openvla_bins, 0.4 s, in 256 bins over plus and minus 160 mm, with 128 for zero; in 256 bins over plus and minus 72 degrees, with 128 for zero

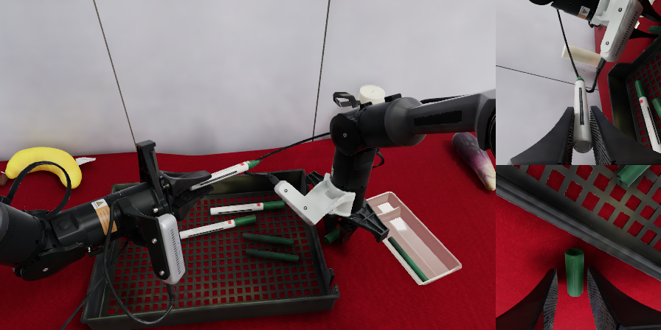R 159 117 673, 2 74 67, -58 -53 61, 25. L -66 26 557, 79 -30 53, 11 92 37, 13. Camera 570, -3 -73 -69

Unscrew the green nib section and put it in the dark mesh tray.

126 102 102 131 128 132 76 128 128 128 128 128 128 0
